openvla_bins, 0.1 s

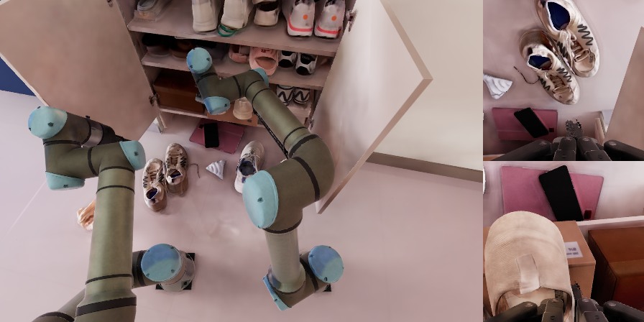R -121 -293 1041, 2 3 100, -96 -28 2, 10. L -404 -63 862, 15 8 99, -95 -26 16, 0. Camera 1063, 0 -53 -85

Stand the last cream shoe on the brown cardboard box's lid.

128 129 129 127 128 128 100 128 128 128 128 128 128 0
